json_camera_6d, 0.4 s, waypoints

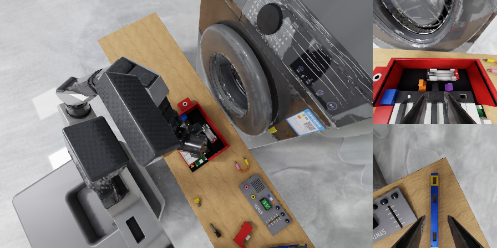R 389 487 669, 0 23 97, 10 97 -23, 32. L 40 42 753, 43 -8 90, 56 80 -20, 20. Camera 1167, 0 -23 -97
{"right": {"position": [0.389, 0.487, 0.669], "rotation": [0.995, -0.103, 0.020, 0.105, 0.969, -0.226], "gripper": 0.032}, "left": {"position": [0.040, 0.042, 0.753], "rotation": [0.703, -0.595, -0.391, 0.564, 0.800, -0.204], "gripper": 0.020}}

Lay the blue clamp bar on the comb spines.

{"right": {"position": [0.379, 0.487, 0.684], "rotation": [0.995, -0.102, 0.021, 0.104, 0.969, -0.224], "gripper": 0.033}, "left": {"position": [0.040, 0.043, 0.753], "rotation": [0.703, -0.595, -0.391, 0.564, 0.800, -0.204], "gripper": 0.022}}
